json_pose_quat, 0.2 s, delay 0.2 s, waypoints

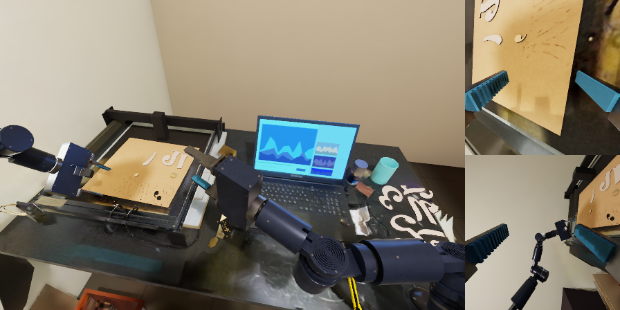R 499 90 342, 61 79 6, 11 -1 -99, 92. L 687 482 74, 37 -40 -84, -91 6 -42, 92. Base. Camera 152 4 687, 75 1 -66, 1 -100 1
{"right": {"position": [0.499, 0.090, 0.342], "rotation": [0.676, -0.660, 0.188, -0.268], "gripper": 0.092}, "left": {"position": [0.687, 0.482, 0.074], "rotation": [0.008, -0.625, 0.727, -0.283], "gripper": 0.092}, "base": [0.000, 0.000, 0.000]}

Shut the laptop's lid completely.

{"right": {"rotation": [0.672, -0.663, 0.189, -0.270]}, "left": {"position": [0.677, 0.482, 0.114]}, "base": [0.000, 0.000, -0.002]}
